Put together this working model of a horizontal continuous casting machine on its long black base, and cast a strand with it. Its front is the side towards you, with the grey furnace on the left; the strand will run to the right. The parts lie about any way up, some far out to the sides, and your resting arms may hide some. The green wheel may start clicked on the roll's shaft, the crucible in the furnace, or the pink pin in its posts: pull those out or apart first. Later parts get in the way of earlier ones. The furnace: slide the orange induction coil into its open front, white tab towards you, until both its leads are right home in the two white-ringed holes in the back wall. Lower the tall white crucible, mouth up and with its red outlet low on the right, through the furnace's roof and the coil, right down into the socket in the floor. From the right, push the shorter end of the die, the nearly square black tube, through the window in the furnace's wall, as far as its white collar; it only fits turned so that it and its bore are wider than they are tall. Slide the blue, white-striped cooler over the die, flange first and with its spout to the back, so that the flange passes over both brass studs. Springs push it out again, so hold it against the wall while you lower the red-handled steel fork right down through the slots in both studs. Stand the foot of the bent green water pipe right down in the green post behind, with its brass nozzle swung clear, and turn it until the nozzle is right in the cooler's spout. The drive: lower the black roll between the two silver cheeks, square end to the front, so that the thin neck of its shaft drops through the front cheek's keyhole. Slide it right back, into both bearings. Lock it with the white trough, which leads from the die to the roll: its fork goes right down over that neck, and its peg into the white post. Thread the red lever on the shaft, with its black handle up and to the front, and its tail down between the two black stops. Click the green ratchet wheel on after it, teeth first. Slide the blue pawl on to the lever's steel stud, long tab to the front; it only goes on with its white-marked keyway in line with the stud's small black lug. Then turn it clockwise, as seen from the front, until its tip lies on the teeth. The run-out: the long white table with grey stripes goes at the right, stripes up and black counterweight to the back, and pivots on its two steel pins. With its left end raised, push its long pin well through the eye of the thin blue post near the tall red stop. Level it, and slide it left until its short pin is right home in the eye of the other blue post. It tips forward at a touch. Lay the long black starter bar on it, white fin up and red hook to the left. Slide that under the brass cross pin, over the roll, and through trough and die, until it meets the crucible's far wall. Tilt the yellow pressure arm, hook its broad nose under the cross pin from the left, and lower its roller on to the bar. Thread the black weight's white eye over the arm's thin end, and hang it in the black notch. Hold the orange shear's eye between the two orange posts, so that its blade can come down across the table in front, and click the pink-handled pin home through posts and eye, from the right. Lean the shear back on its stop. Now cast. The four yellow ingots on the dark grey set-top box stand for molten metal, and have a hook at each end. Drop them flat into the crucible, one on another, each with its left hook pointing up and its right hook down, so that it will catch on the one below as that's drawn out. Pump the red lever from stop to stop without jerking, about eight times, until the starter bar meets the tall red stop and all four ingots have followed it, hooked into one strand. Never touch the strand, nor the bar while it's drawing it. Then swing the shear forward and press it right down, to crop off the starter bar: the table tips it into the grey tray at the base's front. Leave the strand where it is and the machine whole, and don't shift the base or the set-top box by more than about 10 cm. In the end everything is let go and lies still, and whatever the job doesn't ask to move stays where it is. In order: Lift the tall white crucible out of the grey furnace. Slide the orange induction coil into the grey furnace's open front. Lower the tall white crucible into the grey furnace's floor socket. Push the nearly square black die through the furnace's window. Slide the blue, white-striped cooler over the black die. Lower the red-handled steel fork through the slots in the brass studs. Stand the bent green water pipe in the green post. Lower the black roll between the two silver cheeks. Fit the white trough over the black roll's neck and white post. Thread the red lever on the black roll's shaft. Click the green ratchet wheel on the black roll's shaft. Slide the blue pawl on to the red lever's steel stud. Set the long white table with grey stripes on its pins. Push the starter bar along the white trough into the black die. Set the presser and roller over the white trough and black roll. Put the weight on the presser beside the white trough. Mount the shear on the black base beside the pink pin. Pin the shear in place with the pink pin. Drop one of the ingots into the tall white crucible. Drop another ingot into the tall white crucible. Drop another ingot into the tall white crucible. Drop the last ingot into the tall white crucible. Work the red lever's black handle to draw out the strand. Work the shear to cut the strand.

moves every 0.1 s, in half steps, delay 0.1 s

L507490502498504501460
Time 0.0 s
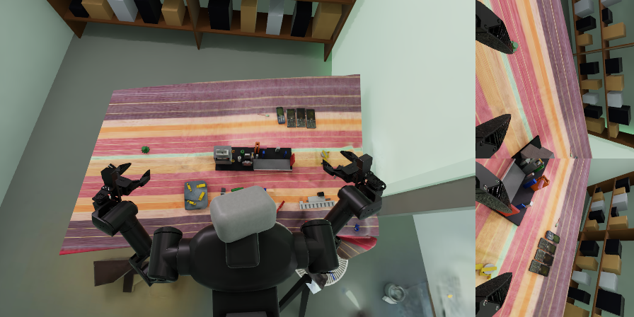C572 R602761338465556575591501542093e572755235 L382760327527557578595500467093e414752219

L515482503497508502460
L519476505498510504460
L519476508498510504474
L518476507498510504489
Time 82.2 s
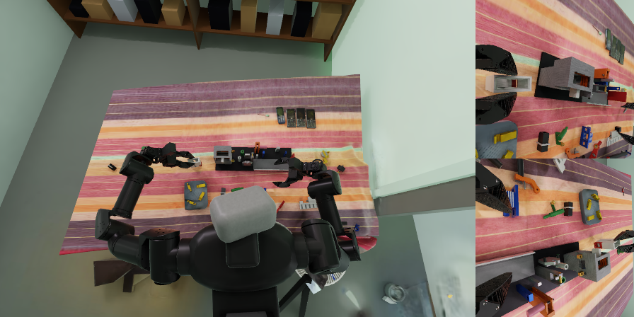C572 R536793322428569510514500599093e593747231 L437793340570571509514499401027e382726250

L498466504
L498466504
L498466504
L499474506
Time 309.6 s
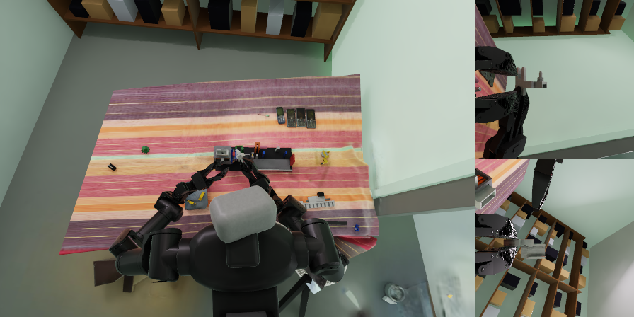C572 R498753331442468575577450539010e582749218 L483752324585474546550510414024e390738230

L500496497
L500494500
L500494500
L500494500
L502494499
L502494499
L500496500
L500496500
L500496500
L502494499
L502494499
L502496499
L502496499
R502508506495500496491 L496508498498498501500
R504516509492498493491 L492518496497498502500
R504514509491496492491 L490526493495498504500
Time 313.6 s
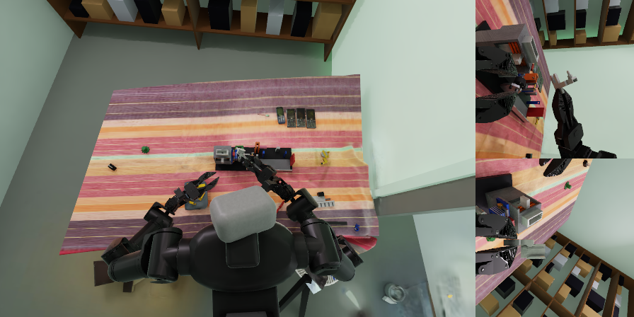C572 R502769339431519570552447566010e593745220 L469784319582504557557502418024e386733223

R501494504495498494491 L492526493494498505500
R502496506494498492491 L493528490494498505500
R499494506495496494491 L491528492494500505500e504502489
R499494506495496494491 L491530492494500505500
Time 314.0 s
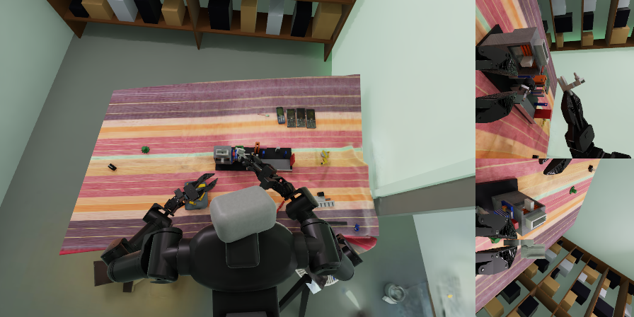C572 R502770339431526568549448570010e593745221 L467789318581509558558501419024e385733223

R501496504494498492491 L488528494495498506500
R501494504494498492491 L488528494495498506500
R497494502495496494491 L491524494496498505500
R499498506488494487491 L495514496
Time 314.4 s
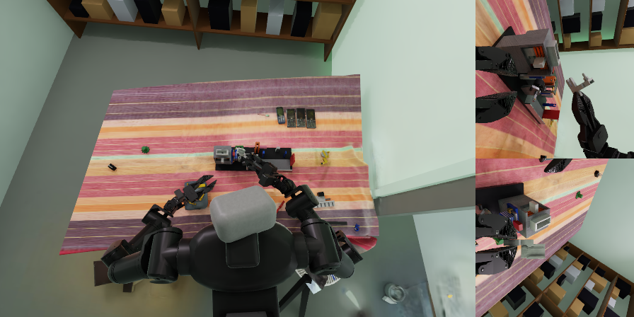C572 R503771339432534565545449573010e593745224 L464795317580514559559500419024e386733222

R500504507479492479491 L500506497
R498494511479490479491 L502502496
R496494511479490479491 L502500496
R497496512479490476491
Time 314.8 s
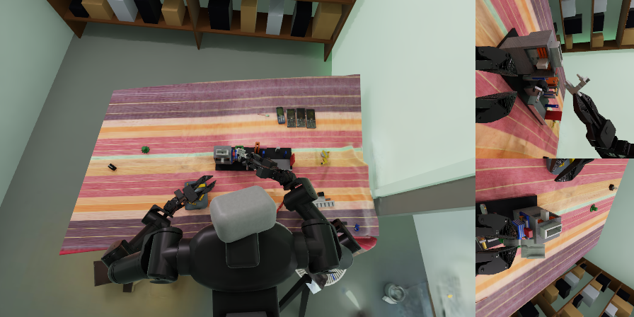C572 R504774340436554554534457584010e594746235 L464796317579515559560500420024e386733222

R496496511479490476491
R495496514479490476491
R497500512478488474491
R499498516478488474491
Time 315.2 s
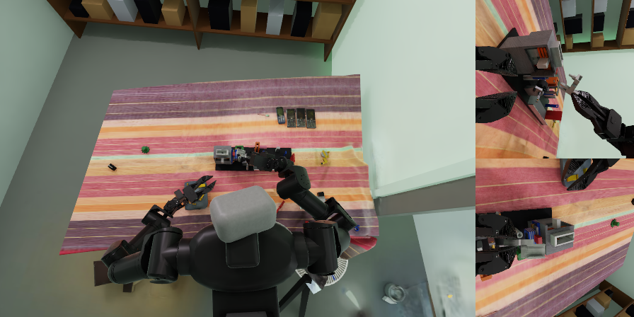C572 R504777340444574538521469593010e592745256 L464796317579515559559500420024e386733221

R502500516478490474491
R502502516478490474491
R498502514478490474491
R501504514479492476491e465458579
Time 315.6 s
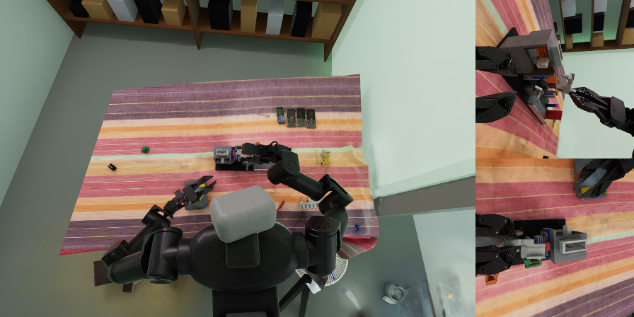C572 R505779341457589519510484598010e589736278 L464796317580515559559500420024e386733221

R501506514483492481491e466464561
R502508509485494484491
R500506507492496489491
R498506504
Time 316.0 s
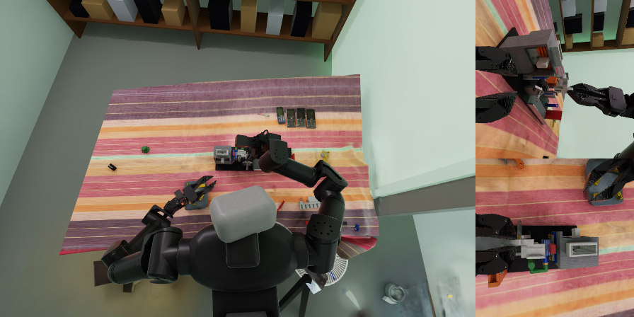C572 R506781343469595506504495600010e583730290 L464796317580515559559500420024e386733221

R498508501
R498508501497500500491
R497508500
R497508500498498497491
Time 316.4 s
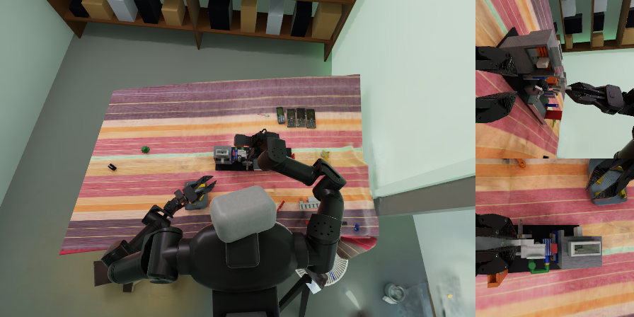C572 R506783344471596504504497600010e582729291 L464796317580515559559500420024e386733221

R497508500
R498506501
R498506501497498500491
R497508500
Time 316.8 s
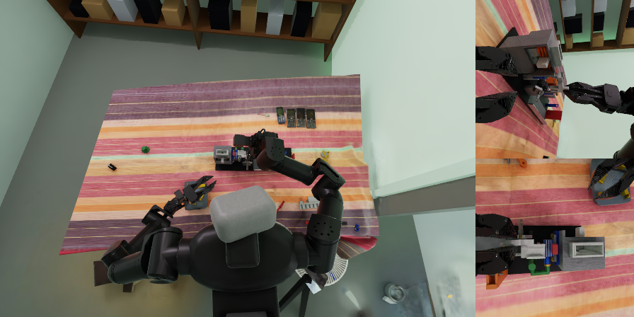C572 R506785344472596503503498600010e581729291 L464796317580515559559500420024e386733221

R497506500498500497491
R497506500e497490510
R498504501
R501500504
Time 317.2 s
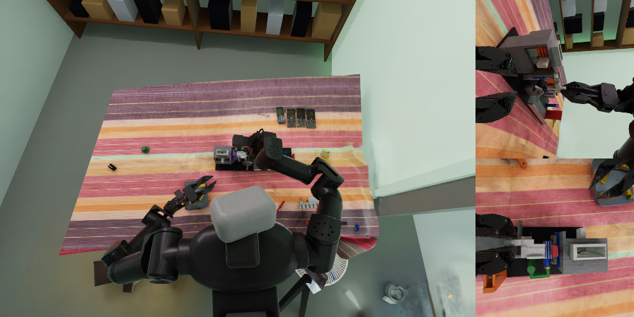C572 R506787343473596501503500600010e580728292 L464796317580515559559500420024e386733221

hold
hold
R498496501
R498496501
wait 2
R497500500499498498491
R499502498499498496491
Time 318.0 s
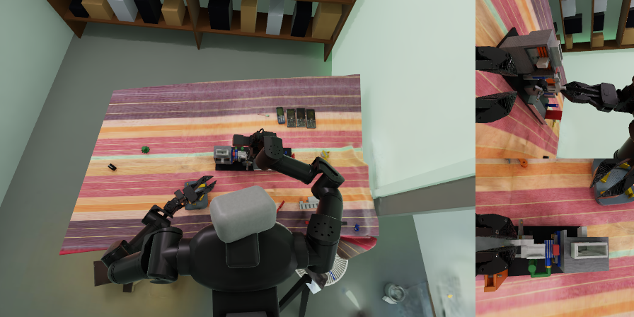C572 R506787344474597501503500600010e581728292 L464796317580515559559500420024e386733221

R499510498
R500518500
R500514500
R500514497
